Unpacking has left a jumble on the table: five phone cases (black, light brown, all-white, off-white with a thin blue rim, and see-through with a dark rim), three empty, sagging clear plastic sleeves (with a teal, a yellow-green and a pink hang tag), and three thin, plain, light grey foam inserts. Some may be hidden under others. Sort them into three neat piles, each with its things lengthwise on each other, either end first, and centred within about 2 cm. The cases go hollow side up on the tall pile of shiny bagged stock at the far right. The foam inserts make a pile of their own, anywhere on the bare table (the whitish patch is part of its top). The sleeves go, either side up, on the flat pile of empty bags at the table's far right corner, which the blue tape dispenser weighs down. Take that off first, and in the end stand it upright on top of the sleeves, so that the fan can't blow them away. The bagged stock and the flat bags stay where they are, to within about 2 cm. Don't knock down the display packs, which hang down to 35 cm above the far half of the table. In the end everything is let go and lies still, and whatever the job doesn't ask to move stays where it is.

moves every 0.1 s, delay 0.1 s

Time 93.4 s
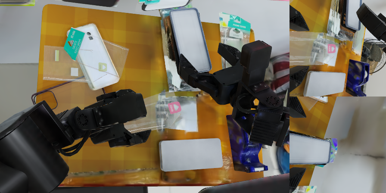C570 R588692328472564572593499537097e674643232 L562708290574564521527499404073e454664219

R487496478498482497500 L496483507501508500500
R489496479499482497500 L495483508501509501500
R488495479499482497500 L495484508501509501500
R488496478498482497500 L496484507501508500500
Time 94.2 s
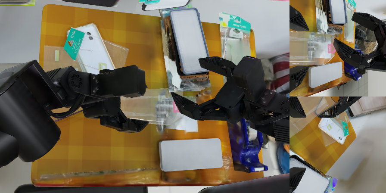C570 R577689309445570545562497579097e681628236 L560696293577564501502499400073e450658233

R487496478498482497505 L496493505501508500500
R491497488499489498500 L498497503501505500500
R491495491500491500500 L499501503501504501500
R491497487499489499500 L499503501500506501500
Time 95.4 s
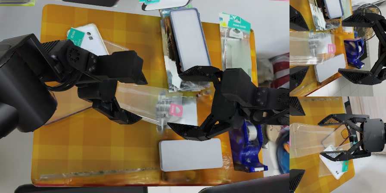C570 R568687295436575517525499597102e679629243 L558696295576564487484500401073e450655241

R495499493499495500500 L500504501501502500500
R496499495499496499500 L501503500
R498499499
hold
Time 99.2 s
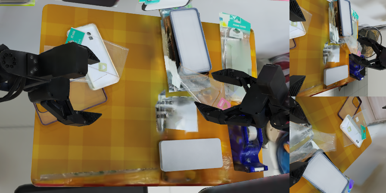C570 R595697306446575538557500582079e686602236 L534687298577563507508501400104e435643225

R522503513499512499500 L484503499499494500500
R526501518500515500500 L482502500500493500500
R522501514501511500500 L484503499500495500500
R522501514500511500500 L485503498499495500500
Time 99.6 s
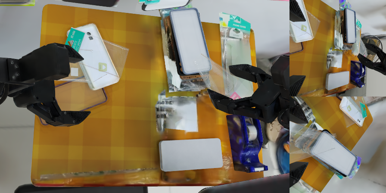C570 R605698312454575547571500570079e686597236 L528687299577563513517501401104e431637219

R527501518499515500500 L481503500499493500500
R522500515500512499500 L484503500500495501500
R522500514501512499500 L484504499499495500500
R527501518500515500500 L482502500499493499500e496488486
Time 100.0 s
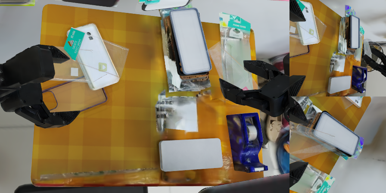C570 R614698318463576554582500557079e685595235 L522688299576562519524501403104e429632215

R521501514500511500500 L484504500499495501500e497492488
R519505515501512500500 L485504498499494500500
R523510516500516500500 L481502500500492500500
R523519516500519500500 L476505498499492500500
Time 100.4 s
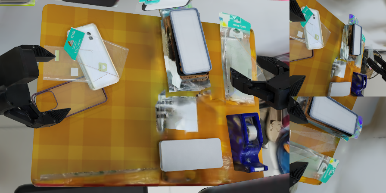C570 R623699324475576560592499540079e686597235 L515688301574562527533501406104e428629210

R520524514500519501500 L477506497499492500500
R514531509500518502500 L478505499499491499500
R513535508500518501500 L479504499499491499500
R506526503499512501500 L486503499499494500500
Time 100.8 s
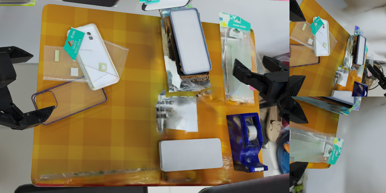C570 R632708330492575566599499514079e685610235 L506690301570562535544501410104e429629202

R503526502499507501500 L487502499499495500500
R504527503500504500500 L485500500500495500500
R502529500499504500500 L485501501500494500500
R501518499e495520494 L484502500500494500500
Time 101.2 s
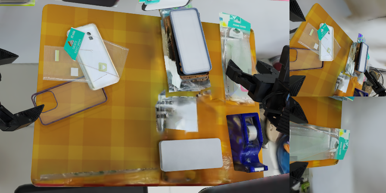C570 R634719331498575566600500504079e683622234 L501690301568562540551500414104e431631196

R500509499e497511495 L484501501500494500500
R501503500 L485501501500494499500
L491501500500496499500
R500501500501500500525 L492501500500497500500
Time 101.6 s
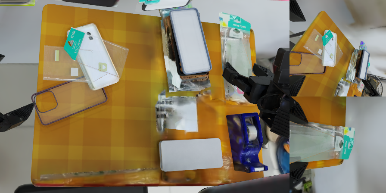C570 R634722331499576565600499502079e682627233 L495691302565562545557500418104e433632192

R500501500501500500525 L492500501500497500500
R500501499500500501520 L492500501
R500500500500500501509 L493500501500497500500
L493500501
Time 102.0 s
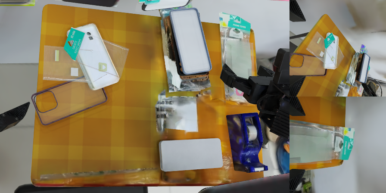C570 R634722331498575566600500502103e682627233 L493691302563562547560500420104e434633190

L493500501500497500500
L493500501
L495500500
L498500500
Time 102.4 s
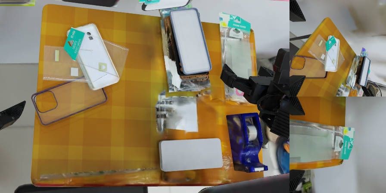C570 R634722331498575566600500502104e682627233 L490691302562562549562500422104e435633188

hold
hold
R500491499
R500481498
R496465490500498500500
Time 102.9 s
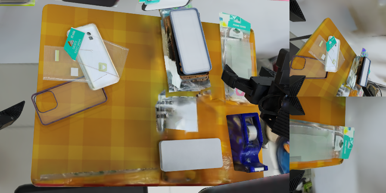C570 R634721331499576565600500502104e683623233 L490691302562562549562500422104e435633188

R494456482500496500500
R485456475500489501500
R478461470500484502500
R471469470499483503500
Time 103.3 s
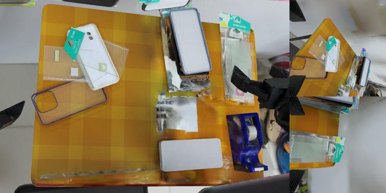C570 R629704324490575566599502512104e686603235 L490691302562562549562500422104e435633188

R466474472498482503500
R463482484499484503500
R463489494500487503500
R464494497500489503500
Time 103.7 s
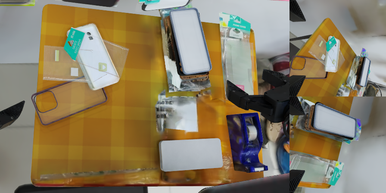C570 R616695316472575560594507535104e684589237 L490691302562562549562500422104e435633188

R463496498501489503500
R461497499501489503500e503532501
R461498500500490504500e503541497
R462498501500490504500
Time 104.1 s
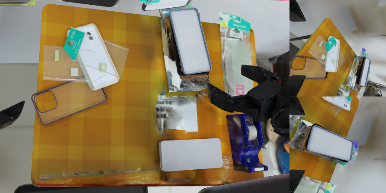C570 R601694315461574555587510549104e685600237 L490691302562562549562500422104e435633188

R462497502500489504500
R462495504501490504500
R461492507502490504500
R460493504501489504500
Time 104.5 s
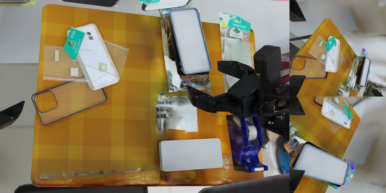C570 R587695314450573547577513562104e683622235 L490691302562562549562500422104e435633188

R461494504501490504500
R461495504501490504500
R460497502501489503500
R462497502501489503500
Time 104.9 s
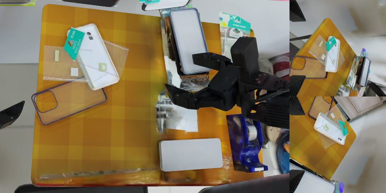C570 R572695315441571539567516573104e676638240 L490691302562562549562500422104e435633188

R462500504500488504500
R462503507500488503500
R464504508500489503500e473520523
R466507510500488503500
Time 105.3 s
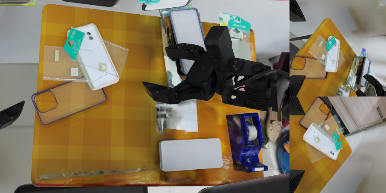C570 R558696316432568528553518583104e667646249 L490691302562562549562500422104e435633188

R469513513500488503500
R472513513500489503500
R482507508500493502500
R487507508500495501500
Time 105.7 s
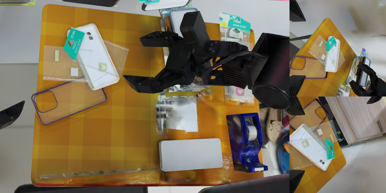C570 R547701321426565517539520590104e658650258 L490691302562562549562500422104e435633188

R488508510500495501500
R488509509500495501500
R491507508500496501500
R493505506500496501500
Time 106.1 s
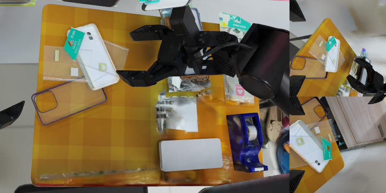C570 R543704324424564512532521592104e654651262 L490691302562562549562500422104e435633188

R493504505500497501500
R493503505500498501500
R494504504500498500500
R494504504501497500500
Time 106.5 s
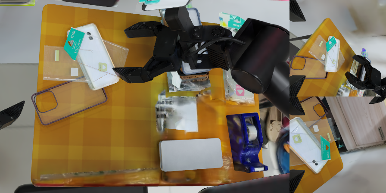C570 R541706326423563509528521593104e651651264 L490691302562562549562500422104e435633188

R494502503
R496501502
R498499501
R499499500
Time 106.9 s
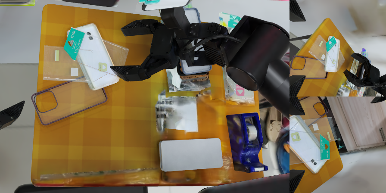C570 R540708327423563508526521594104e649651265 L490691302562562549562500422104e435633188

R499499500
R498499500
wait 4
R494504502502500500500
R487509505503500500500
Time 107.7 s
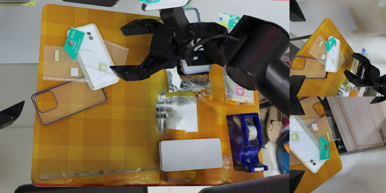C570 R539708327423563508526520594104e649652266 L490691302562562549562500422104e435633188

R481515505504501500495
R478519506506501499495
R484521501504500500495
R492521497
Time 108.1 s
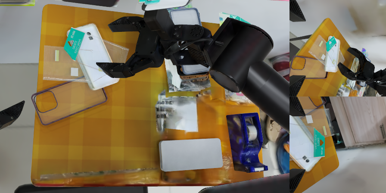C570 R532713331423563513527513595100e644655266 L490691302562562549562500422104e435633188

R499517498
R499510498
R499504498499500500472
R500502498499500500472
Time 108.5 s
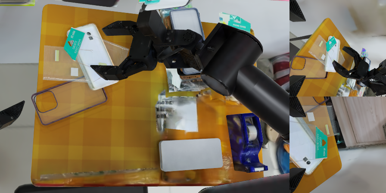C570 R531718331423563514527512595096e641656266 L490691302562562549562500422104e435633188

R500500499500500500476
R500500499500500500490
R500491499
R501482499
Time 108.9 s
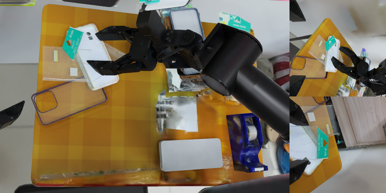C570 R531718330423563513527513595072e641656266 L490691302562562549562500422104e435633188

R501469502
R500462504
R499473504
R500488504e499501499
